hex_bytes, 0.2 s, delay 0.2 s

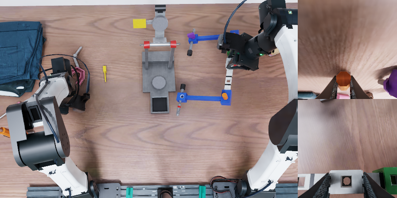R 260 716 379, -36 93 7, 22 1 97, 34. L -349 876 284, -51 86 -1, 2 -1 -100, 13. Camera 891, 0 94 33, 100 0 0

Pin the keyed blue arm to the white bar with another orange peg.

7EC7E683482380880AFFF76B7A472286B7EB7C1ED3
